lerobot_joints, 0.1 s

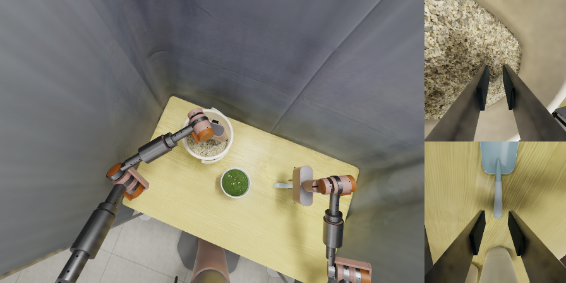R joints 149 -89 -117 -62 27 115 101, 528 -191 114, 0 1 -100, -96 -26 0, 31. L joints -143 -83 140 -69 -51 92 -44, 606 196 150, 1 -23 -97, 0 -97 23, 17. Camera 420 141 1117, 17 6 -98, 34 -94 0
{"right_j1.pos": 149.3, "right_j2.pos": -89.0, "right_j3.pos": -117.0, "right_j4.pos": -61.9, "right_j5.pos": 26.5, "right_j6.pos": 115.2, "right_j7.pos": 100.7, "right_grip.pos": 39, "left_j1.pos": -142.6, "left_j2.pos": -83.4, "left_j3.pos": 139.7, "left_j4.pos": -68.5, "left_j5.pos": -50.8, "left_j6.pos": 92.1, "left_j7.pos": -44.1, "left_grip.pos": 22}

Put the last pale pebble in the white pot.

{"right_j1.pos": 149.3, "right_j2.pos": -89.0, "right_j3.pos": -117.0, "right_j4.pos": -61.9, "right_j5.pos": 26.5, "right_j6.pos": 115.2, "right_j7.pos": 100.7, "right_grip.pos": 39, "left_j1.pos": -141.7, "left_j2.pos": -83.8, "left_j3.pos": 140.1, "left_j4.pos": -67.3, "left_j5.pos": -50.0, "left_j6.pos": 90.5, "left_j7.pos": -43.6, "left_grip.pos": 23}
